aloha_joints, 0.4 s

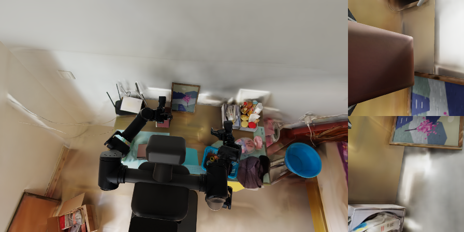R joints 10 -9 -16 -116 7 47 35, 464 -330 166, 79 21 -57, 25 -97 -2, 107. L joints -32 14 -34 -82 93 58 72, 504 72 152, 39 -3 -92, 1 -100 3, 98. Camera -147 -42 1446, 46 3 -89, 10 -99 2
[-0.566, 0.250, -0.586, -1.431, 1.622, 1.007, 1.261, 0.92, 0.179, -0.161, -0.271, -2.020, 0.119, 0.828, 0.615, 1.00]

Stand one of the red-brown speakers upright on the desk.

[-0.564, 0.172, -0.546, -1.376, 1.759, 0.997, 1.425, 0.68, 0.179, -0.161, -0.271, -2.020, 0.119, 0.828, 0.615, 1.00]
